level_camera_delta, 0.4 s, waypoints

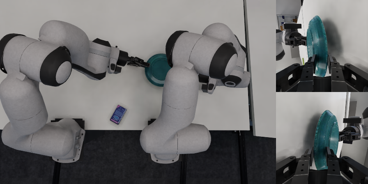R 210 1164 230, -92 36 17, -35 -93 6, 23. L 35 1159 271, 92 35 -18, -34 94 9, 22. Camera 1206, 0 99 11, 100 0 0

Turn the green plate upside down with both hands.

R494506502496503488477 L501511495500501514478
